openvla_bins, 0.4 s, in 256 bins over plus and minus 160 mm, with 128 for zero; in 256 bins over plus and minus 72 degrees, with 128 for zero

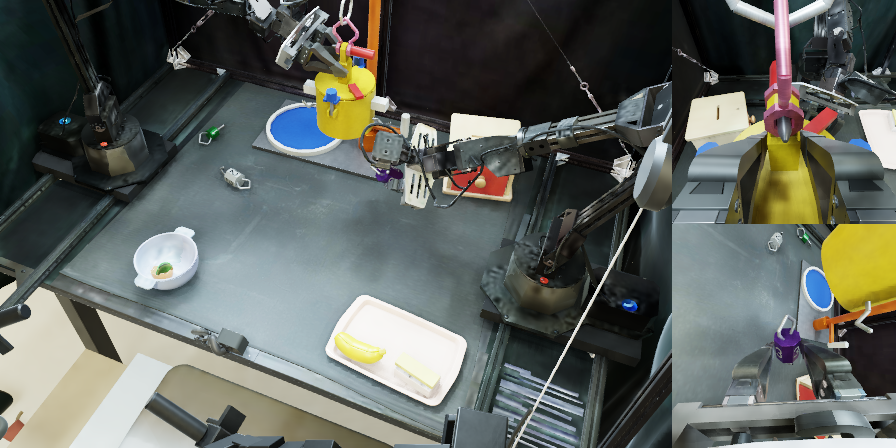R 105 -95 1179, -51 7 85, 19 -96 19, 35. L 16 -287 1115, 85 53 0, -42 67 -61, 24. Camera 948, 0 -68 -74

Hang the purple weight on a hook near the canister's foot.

141 108 122 132 123 178 0 128 128 128 128 128 128 0
